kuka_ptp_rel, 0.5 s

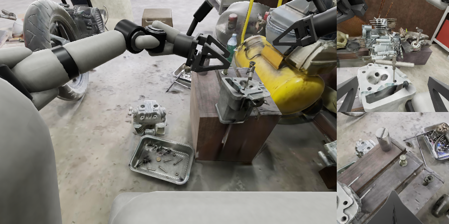R joints -46 75 -22 -105 61 44 -48, 567 -266 496, 45 62 -64, 73 -67 -14, 0. L joints -55 39 -50 -100 63 16 -64, 461 -83 500, -31 -93 -16, -94 28 21, 89. Torso joints 0. Base. Camera 66 61 723, 68 1 -73, 1 -100 -1

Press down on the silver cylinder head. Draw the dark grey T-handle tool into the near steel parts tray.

R: PTP_REL {A1 4.29, A2 18.85, A3 -4.62, A4 -11.84, A5 13.37, A6 -17.02, A7 -4.84}
L: GRIP(90.0)
